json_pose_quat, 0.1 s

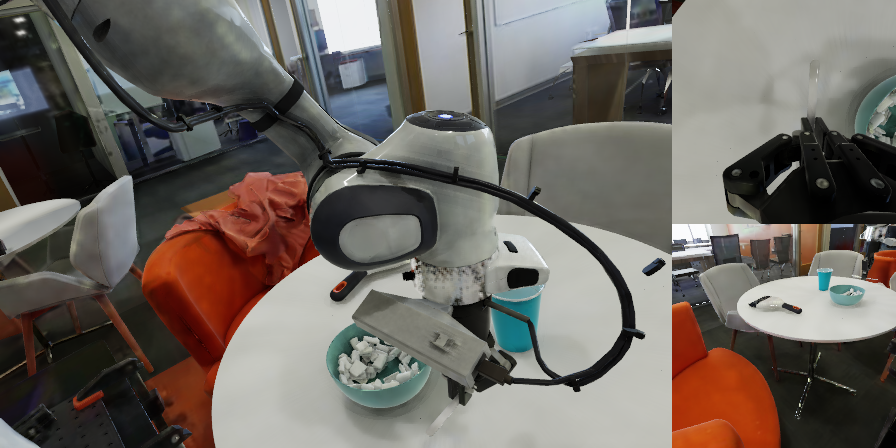R 489 -344 102, 0 8 -100, -4 100 8, 11. Camera 177 -604 535, 54 74 -40, 73 -65 -22
{"arm": {"position": [0.489, -0.344, 0.102], "rotation": [0.000, 0.018, -0.999, -0.038], "gripper": 0.011}}

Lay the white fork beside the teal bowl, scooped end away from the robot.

{"arm": {"position": [0.501, -0.336, 0.058], "rotation": [-0.001, 0.000, -0.999, -0.052], "gripper": 0.000}}
